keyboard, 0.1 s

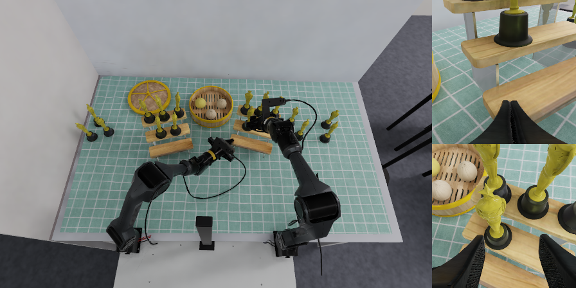R 191 801 528, -11 71 70, 99 1 15, 50. L 89 953 501, 68 28 67, 70 0 -71, 0. Camera 1022, 2 89 46, 100 -2 0

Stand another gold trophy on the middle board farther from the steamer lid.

R> d15 f5 w2 e2 z6
